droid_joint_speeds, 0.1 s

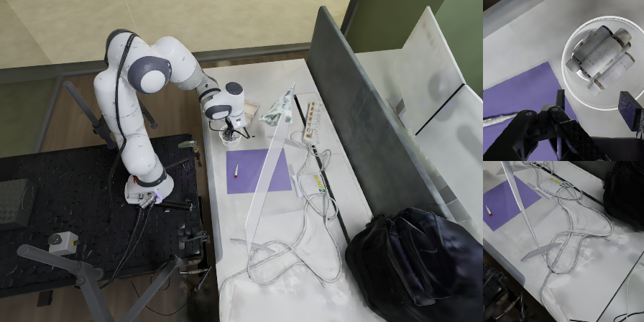R joints 16 6 11 -150 18 158 42, 387 212 128, -3 14 -99, 54 84 10, 59. Camera 290 -609 1185, 9 52 -85, 98 -17 0

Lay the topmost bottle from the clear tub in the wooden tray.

[0.16, 0.01, -0.09, -0.01, -0.31, 0.06, 0.99, 0.34]
